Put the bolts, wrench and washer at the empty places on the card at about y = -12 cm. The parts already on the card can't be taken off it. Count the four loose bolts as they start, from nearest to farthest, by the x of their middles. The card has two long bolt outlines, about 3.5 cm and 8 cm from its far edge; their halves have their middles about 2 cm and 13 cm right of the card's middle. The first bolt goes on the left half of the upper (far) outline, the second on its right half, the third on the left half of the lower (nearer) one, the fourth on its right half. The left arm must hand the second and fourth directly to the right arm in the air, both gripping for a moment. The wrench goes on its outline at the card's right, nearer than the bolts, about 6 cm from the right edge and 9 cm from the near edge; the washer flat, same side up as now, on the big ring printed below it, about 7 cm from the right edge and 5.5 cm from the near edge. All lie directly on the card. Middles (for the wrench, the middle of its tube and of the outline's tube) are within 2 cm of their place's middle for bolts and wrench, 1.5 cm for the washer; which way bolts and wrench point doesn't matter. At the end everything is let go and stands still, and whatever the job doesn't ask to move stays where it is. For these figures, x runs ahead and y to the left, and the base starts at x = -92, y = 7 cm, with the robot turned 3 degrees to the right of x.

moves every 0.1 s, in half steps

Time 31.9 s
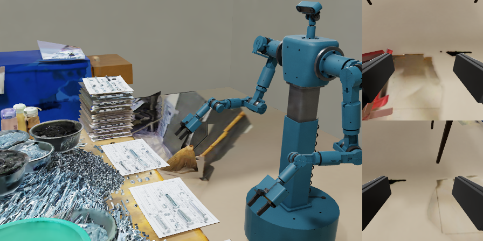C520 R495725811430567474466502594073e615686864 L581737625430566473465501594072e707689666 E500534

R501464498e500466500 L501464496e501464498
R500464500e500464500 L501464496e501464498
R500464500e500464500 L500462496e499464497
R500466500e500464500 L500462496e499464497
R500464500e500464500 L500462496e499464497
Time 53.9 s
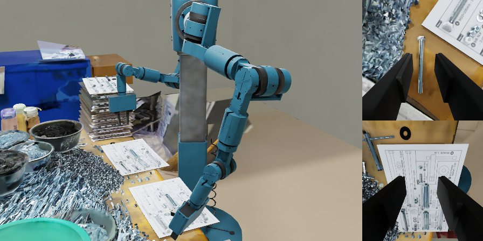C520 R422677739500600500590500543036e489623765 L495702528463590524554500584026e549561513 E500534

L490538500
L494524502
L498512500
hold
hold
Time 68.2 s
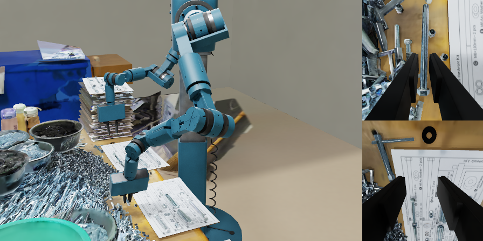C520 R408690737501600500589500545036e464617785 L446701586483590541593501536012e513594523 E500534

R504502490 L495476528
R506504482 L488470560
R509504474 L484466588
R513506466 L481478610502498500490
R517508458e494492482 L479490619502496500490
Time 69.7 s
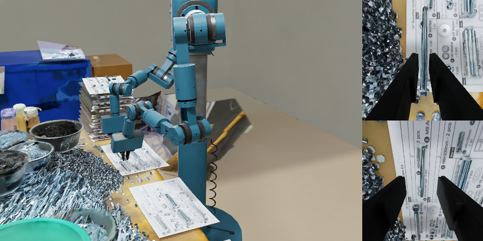C520 R418696710500600500589500545036e464613769 L432696673481590539590500544012e499631589 E500534

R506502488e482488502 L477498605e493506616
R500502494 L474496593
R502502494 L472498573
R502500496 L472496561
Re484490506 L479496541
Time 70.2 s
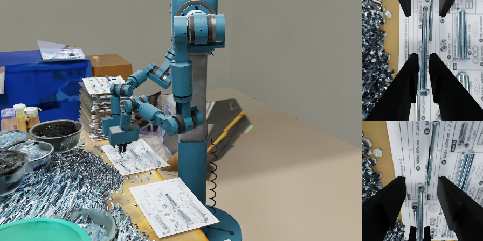C520 R418697709500600500589500545036e462612769 L426696693481590539590500544012e494630610 E500534

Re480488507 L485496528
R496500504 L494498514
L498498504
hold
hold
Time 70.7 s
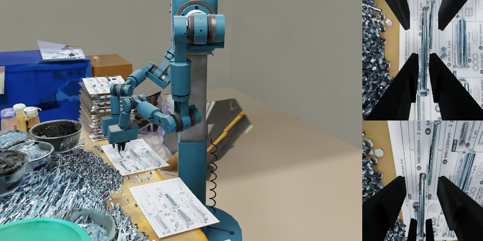C520 R418697709500600500589500545036e460611770 L424696696481590539590500544012e492629613 E500534

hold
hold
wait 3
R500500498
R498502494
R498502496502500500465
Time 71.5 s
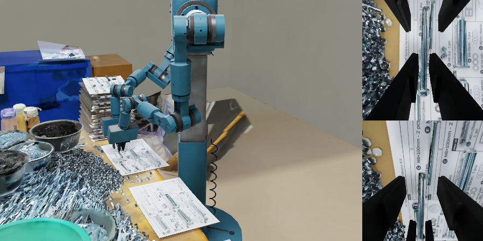C520 R418697708500600501589500545029e460610770 L424696696481590539590500544012e492629613 E500534

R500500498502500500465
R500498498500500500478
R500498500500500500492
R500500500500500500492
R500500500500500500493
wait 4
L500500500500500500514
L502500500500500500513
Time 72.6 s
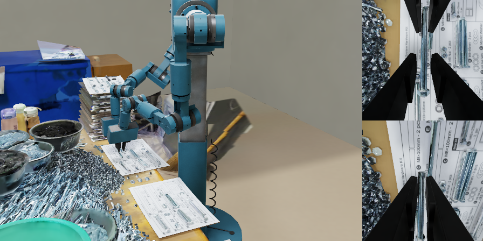C520 R418697708500600501589500545009e460610769 L424696696481590539590500544017e492629613 E500534

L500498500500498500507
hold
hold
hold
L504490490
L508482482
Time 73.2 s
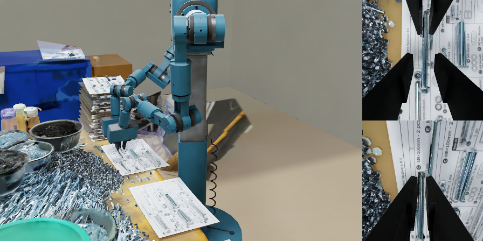C520 R418697708500600501589500545009e460610770 L424694695480590539589500545024e493630611 E500534

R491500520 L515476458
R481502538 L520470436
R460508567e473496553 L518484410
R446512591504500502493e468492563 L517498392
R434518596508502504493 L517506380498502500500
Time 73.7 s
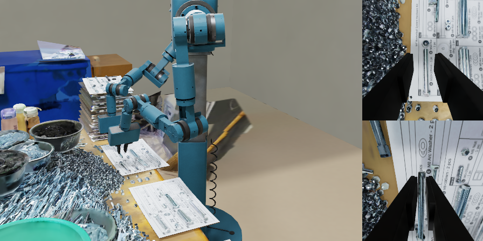C520 R409700724499600503589500545009e455610779 L429690673480590540590500545024e499631593 E500534

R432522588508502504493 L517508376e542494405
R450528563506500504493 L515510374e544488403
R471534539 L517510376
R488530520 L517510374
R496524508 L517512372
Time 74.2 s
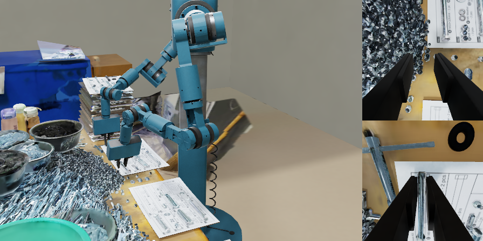C520 R399707737496600506589501545009e453608782 L433692640481590540590500544024e509626566 E500534

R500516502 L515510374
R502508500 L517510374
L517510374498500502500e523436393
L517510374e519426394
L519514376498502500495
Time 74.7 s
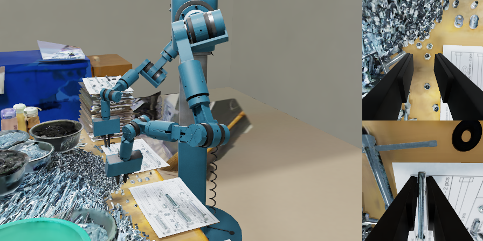C520 R399709737496600506589501545009e453608781 L437694608480589540590501543023e515611540 E500534

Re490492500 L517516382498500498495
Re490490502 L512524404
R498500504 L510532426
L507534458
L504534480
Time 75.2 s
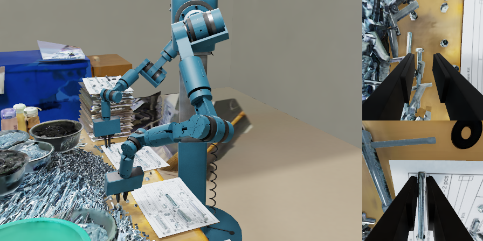C520 R399709736497600506589500545009e453608781 L440701588480590539590501544021e516601529 E500534

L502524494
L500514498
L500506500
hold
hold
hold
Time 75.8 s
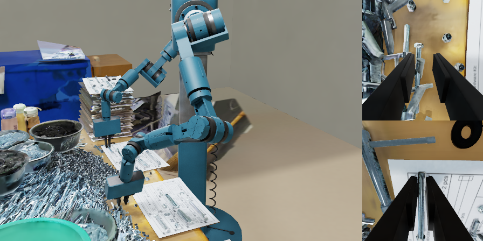C520 R400710736497600506589500545009e452608781 L440705587480590539590500544021e516602530 E500534

R500498500502500500514
R500498500502500500514
R498500498500500500506
R500500500
hold
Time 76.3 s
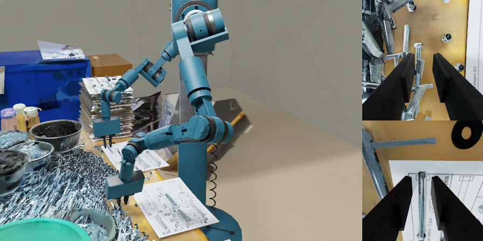C520 R399710736497600506589500545022e452608781 L440705587480590539590500544021e516602530 E500534

hold
R502484496
R504472494
R527468469496504498500
R549464449494506498500
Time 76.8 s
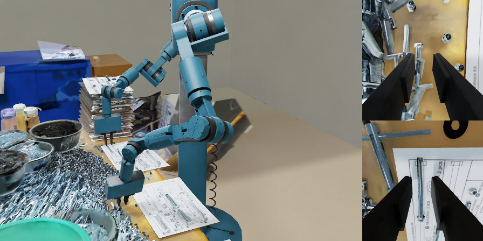C520 R401704734497600506590500543022e452608783 L440705587480590539590500544021e516602530 E500534

R566478432492504496500
R576494424492504496500
R557510441
R539524461
R520522481
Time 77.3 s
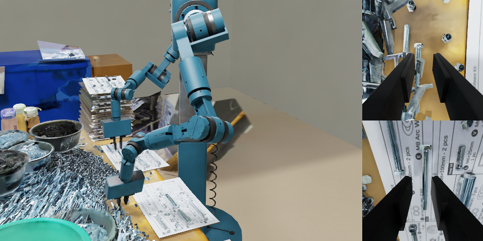C520 R417705717499600501591500541022e458611778 L440705587480590539590500544021e516602530 E500534

R506516496
R502508500
hold
Re492494502
Re492494502
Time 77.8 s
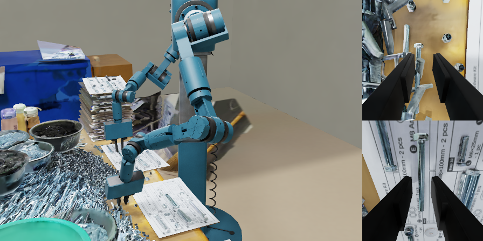C520 R419707717500600501591500541022e459611776 L440705587480590539590500544021e516602530 E500534

hold
hold
hold
hold
R500506498
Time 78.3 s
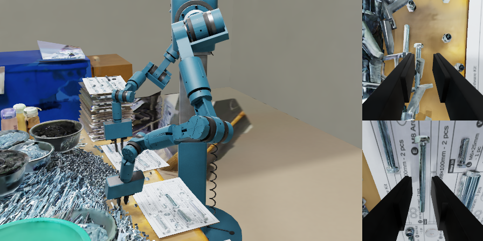C520 R418707717500600501591500541022e459611777 L440705587480590539590500544021e516602530 E500534

R502512500498502498500
R502514502
R500514500
R500512500
R502508500
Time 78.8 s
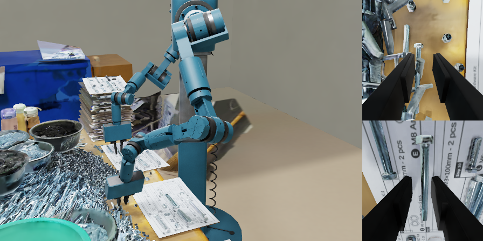C520 R418710717500600500592500540022e459611775 L440705587480590539590500544021e516602530 E500534

R502504500500500500479e492494504
R500500500500500500479e490494504
R498498502500500500490
R500500498500500500490
R500500500500500500490
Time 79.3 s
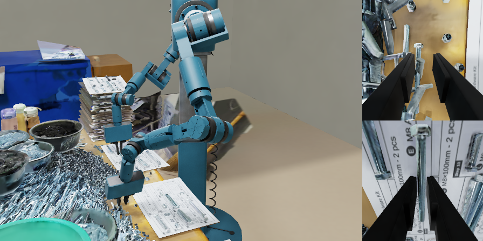C520 R418711717501600500592499540011e458611776 L440705587480590539590500544021e516602530 E500534

R500488500
R500478500
R498474500
R500474500
R500484500
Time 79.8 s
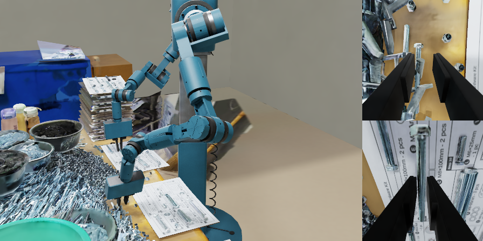C520 R419706717501600500591499540011e457610778 L440705587480590539590500544021e516602530 E500534

hold
hold
hold
R496502484500498500490
R493504470500496500490
R491506448500494502490
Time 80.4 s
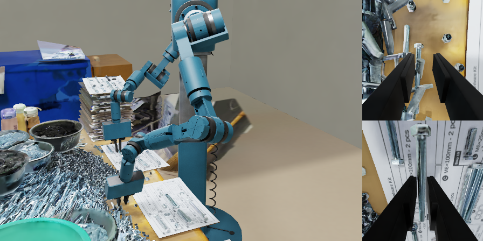C520 R418706714501600500591499541011e457609775 L440705587480590539590500544021e516602530 E500534

R490508434500492502490
R493514450
R497518472
R500512488
R500506498e492488492
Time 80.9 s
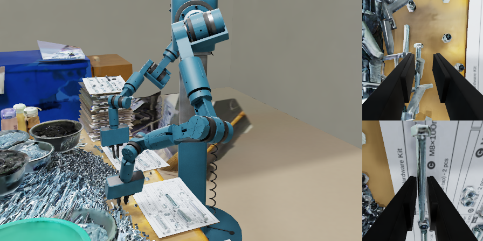C520 R416710703500600500590500544011e459604758 L440705587480590539590500544021e516602530 E500534

Re490490498
R496500504
hold
hold
R500498500500498500514 L500504500
R500498500500498500511 L498510500500502500500
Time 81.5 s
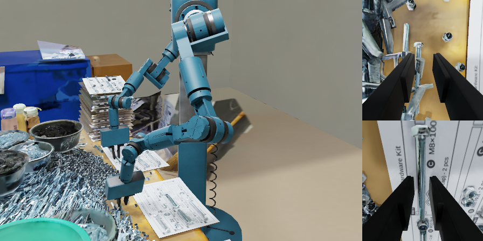C520 R416710704500600500589500545020e458603758 L440706587481590539590500544021e516602530 E500534

L498514500
L496516498
L498514500
Re488490502 L500512500
Re486488502 L500510500
